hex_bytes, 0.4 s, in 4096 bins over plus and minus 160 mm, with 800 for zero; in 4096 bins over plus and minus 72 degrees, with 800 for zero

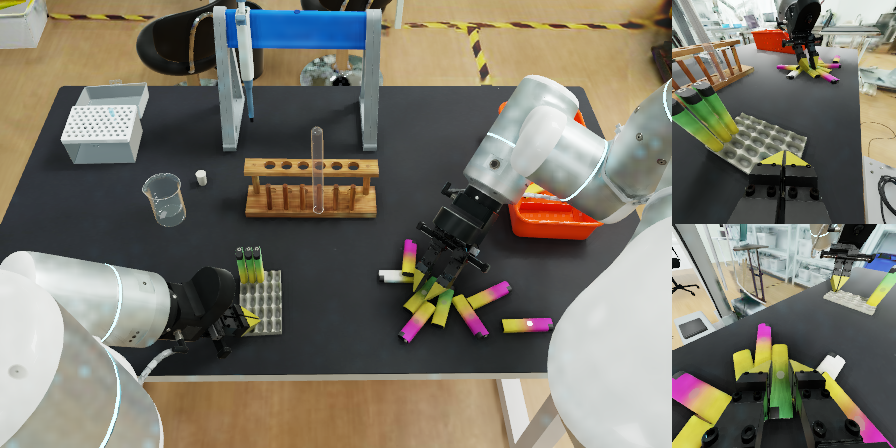R 157 842 545, -50 65 -57, -74 2 67, 21. L -124 839 481, 63 71 32, 44 1 -90, 0. Camera 859, 1 78 63, 100 -1 0

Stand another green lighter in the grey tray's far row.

9217FC707803801804DBC800800800800800800FFF
